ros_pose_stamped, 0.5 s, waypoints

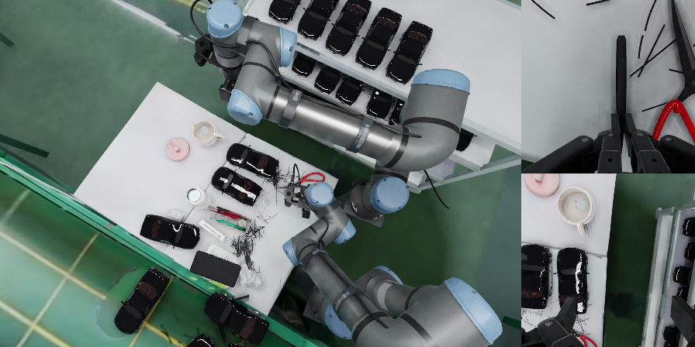R 590 -298 357, 0 -1 -100, 0 -100 1, 87. L 230 -101 17, 0 0 -100, 21 -98 0, 8. Camera 352 75 1212, 7 -18 -98, -92 -40 0
right_pose: {position: {x: 0.5903, y: -0.2979, z: 0.3568}, orientation: {x: 1.000, y: 0.002, z: -0.001, w: 0.003}}
right_gripper: {position: 0.0873}
left_pose: {position: {x: 0.2296, y: -0.1012, z: 0.0169}, orientation: {x: 0.994, y: 0.105, z: 0.002, w: 0.001}}
left_gripper: {position: 0.0075}

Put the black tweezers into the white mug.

right_pose: {position: {x: 0.5902, y: -0.2979, z: 0.3567}, orientation: {x: 1.000, y: 0.002, z: -0.002, w: 0.003}}
right_gripper: {position: 0.0872}
left_pose: {position: {x: 0.2330, y: -0.1022, z: 0.0610}, orientation: {x: 0.994, y: 0.106, z: 0.001, w: 0.001}}
left_gripper: {position: 0.0000}
